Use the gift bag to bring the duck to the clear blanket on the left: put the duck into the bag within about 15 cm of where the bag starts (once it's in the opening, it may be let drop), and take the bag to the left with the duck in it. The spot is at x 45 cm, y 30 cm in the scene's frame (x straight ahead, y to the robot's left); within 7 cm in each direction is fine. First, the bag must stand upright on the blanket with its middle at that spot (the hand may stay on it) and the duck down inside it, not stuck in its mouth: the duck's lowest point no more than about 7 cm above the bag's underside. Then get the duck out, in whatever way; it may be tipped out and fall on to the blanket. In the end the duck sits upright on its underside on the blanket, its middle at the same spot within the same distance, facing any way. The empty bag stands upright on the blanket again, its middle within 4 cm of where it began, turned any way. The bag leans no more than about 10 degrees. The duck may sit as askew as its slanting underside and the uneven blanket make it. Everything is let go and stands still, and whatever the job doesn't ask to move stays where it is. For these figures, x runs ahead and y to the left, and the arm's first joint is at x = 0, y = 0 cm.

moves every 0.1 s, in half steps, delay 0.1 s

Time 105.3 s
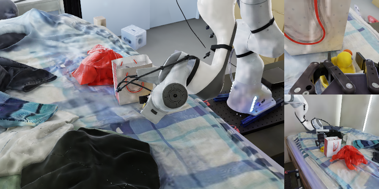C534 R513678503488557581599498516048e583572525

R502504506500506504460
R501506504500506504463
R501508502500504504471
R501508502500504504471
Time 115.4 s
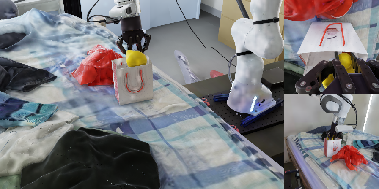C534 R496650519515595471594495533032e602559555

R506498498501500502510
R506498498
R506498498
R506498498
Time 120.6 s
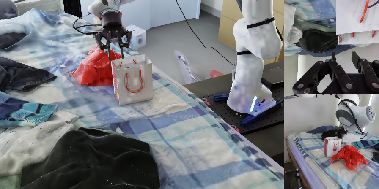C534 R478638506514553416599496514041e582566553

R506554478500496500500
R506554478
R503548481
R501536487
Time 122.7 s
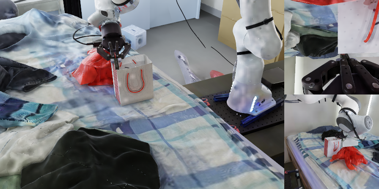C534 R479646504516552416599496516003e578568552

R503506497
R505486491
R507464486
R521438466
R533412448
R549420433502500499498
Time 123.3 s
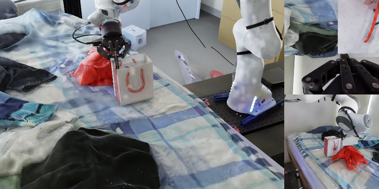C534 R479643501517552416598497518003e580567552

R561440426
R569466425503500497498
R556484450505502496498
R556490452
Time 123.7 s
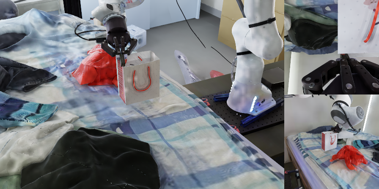C534 R487636488518552416598499520003e588563551

R557490449503502497498
R564486438
R552484452
R552482447501502497498
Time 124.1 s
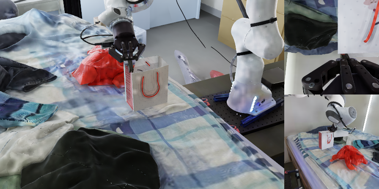C534 R493637480519552417598499522003e592562551

R555482444
R560482435501502497498
R549482450
R551482450
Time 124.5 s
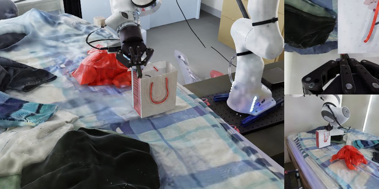C534 R501636470520553417597500524003e597560551

R552482447500502496498
R559482436
R547484451
R550484448503502497498
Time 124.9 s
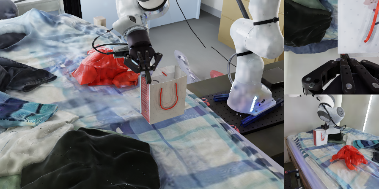C534 R507636462521552417597500525003e600560550

R551482445
R557480437501502497498
R547482449
R549482449501502497498
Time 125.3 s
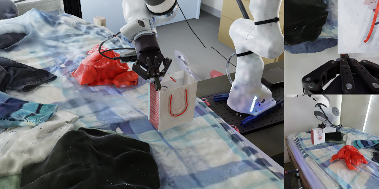C534 R515636451522553418596500526003e603559549

R550482446501502497498
R557482437
R545482450501502497498
R548486447
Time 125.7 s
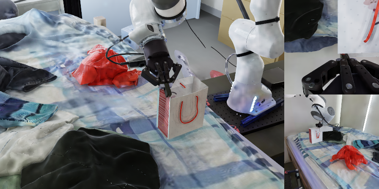C534 R522636442523553418596501528003e605559549

R547490445501500497498
R546492443
R540506450
R528518461
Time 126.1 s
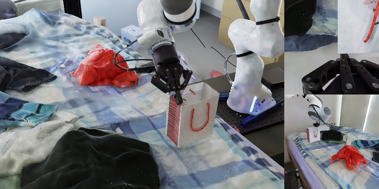C534 R528636435524553419596501529003e606559548

R517524472
R507524480
R502522484
R499518487
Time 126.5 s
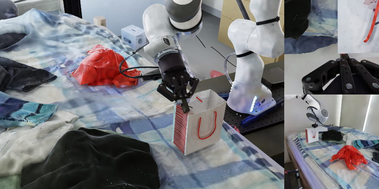C534 R532641431524553419596499528003e606559546

R498514490
R497512493
R497510493
R497512493
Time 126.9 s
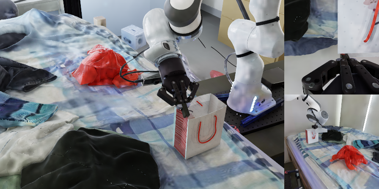C534 R532643430524553419596499528003e604559545

R500516494
R500516494
R502516495
R502516495
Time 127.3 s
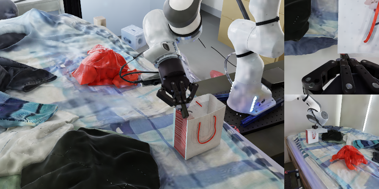C534 R531644430524552418596499527002e604559545

R503514497
R503514497
R503514497
R503514497
R503514497
R503514497
R503514497
R503514497
R503512497
R504510499
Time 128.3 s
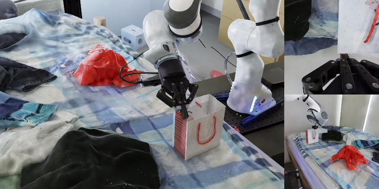C534 R531644429523553418596500527002e604559545

R504510499
R504510499
R504510499
R504510499
R504510499
R504510499
R504510499
R504508499
R504508499
R504498499
R502488499
R501476502508500503498
R498464505514502509498
R495462510528506517498
R493458516537510524498
R493456520541512529498
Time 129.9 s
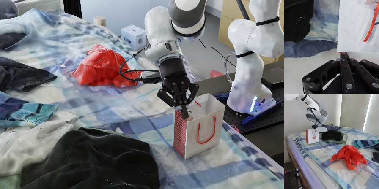C534 R531644429520560422596503528002e605559545

R490458523544514530498
R490462523542516531498
R488464524542518531498
R489472521542518531498
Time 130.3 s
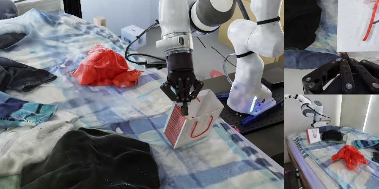C534 R531643431505580440595514527002e611558546

R487482522542518531498
R485490523542518531498
R480496525540520531498
R477498524540520531498
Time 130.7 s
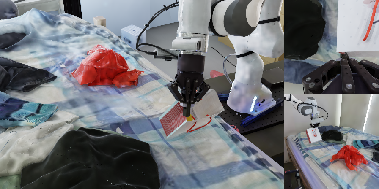C534 R532645432489591460593524528001e613558546

R474500521541522533498
R472506517541522533498
R472512515542522531498
R469516514543520532498
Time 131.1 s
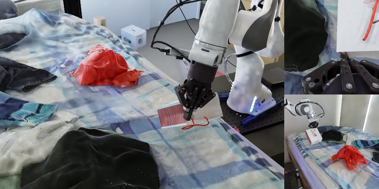C534 R533649433473594478590532531001e613559543

R464518512541520533498
R463516510542520535499
R462514508540522536499
R463508504541520538499
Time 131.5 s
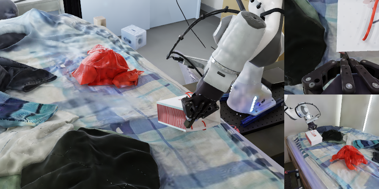C534 R533657435459591500585538537001e608560538

R463502499539520538498
R466494496540518540498
R465488494538518541498
R465484492538518541499
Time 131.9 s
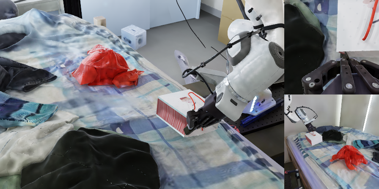C534 R533662435445581521579542545001e600564528

R464482491538518543498
R465482488536516542499
R465482488533516539499
R464476491521514532499
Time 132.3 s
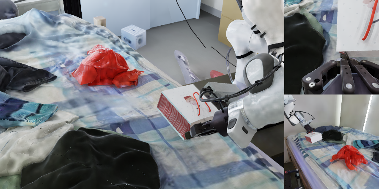C534 R534666434433563539571542556001e594572516

R462472491518514529499
R461466494518514529499
R464462495518514529499
R465462494517512528499
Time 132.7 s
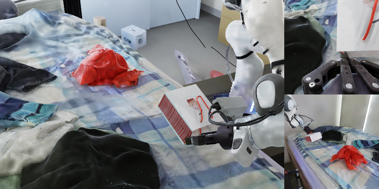C534 R534669433429553546569540561001e592578508

R467462494517512526499
R466458496511510522499
R465452499505510519499
R464448501500510517499
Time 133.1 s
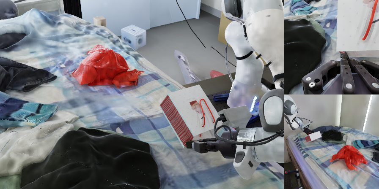C534 R535671431426545551567538564001e591583502

R463444504498510516499
R464442506498510516499
R465444505498508516499
R466444507498508516499
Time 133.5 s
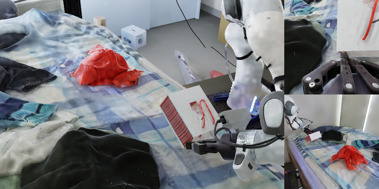C534 R534671431426545551567538564001e591584501

R468446506498508516499
R468446506498508516499
R468446506498508516499
R466446507498508516499
R466446507498508516499
R472454505496508512499
R478460504498506512499
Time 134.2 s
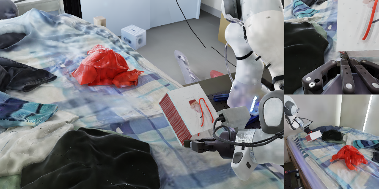C534 R533669431426543552567539563001e591584501

R481462505498506512499
R481464505498506512499
R481464505497506510499
R481466505497506510499
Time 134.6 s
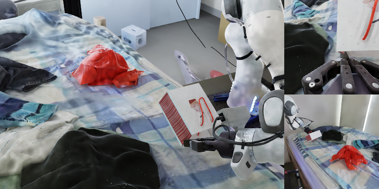C534 R533669431426543552567540563001e591584501

R481466505497506510499
R481466505497506510499
R481466505497506510499
R481466505497506510499
R483470505499504509499
R489478504498504507499
R497488503
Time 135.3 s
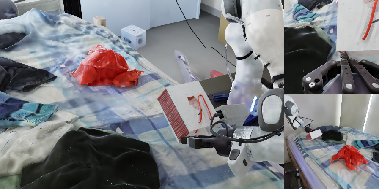C534 R530666431426541553567542561001e591584501

R501492502
R501494502
R501496502
R499496503
R499496503
R499496503
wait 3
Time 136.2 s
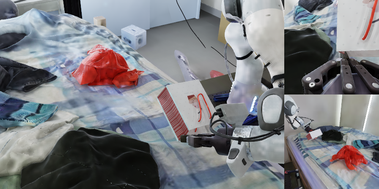C534 R530665431426540554567542561001e591585501

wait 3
R501504502
R501508502503500501499
R503514501507498502499
R502522499510498505499
